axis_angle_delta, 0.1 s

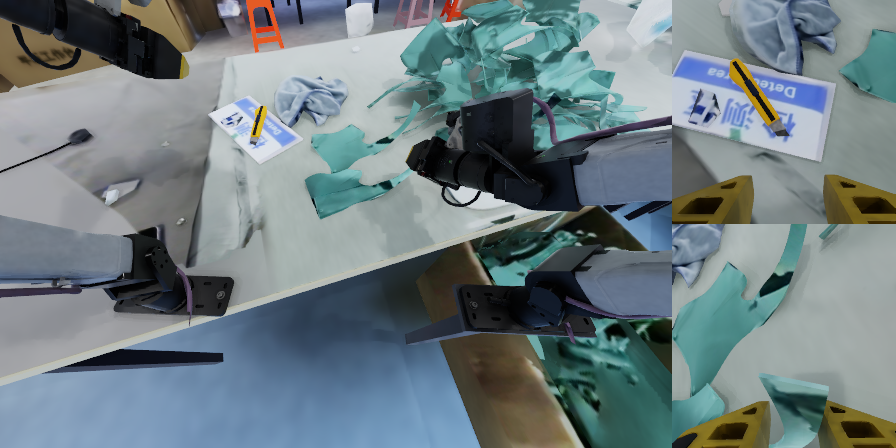R 282 -154 82, 77 31 -57, 0 -88 -48, 22. L 333 303 242, 63 -37 -68, -51 -86 0, 33. Camera -87 1 415, 52 4 -85, 4 -100 -2

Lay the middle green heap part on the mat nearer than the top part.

right position: -0.1 -0.1 -0.1; rotation: -0.82 0.58 0.02 0.6; gripper: 5.2
left position: 0.0 0.0 0.0; gripper: 3.4
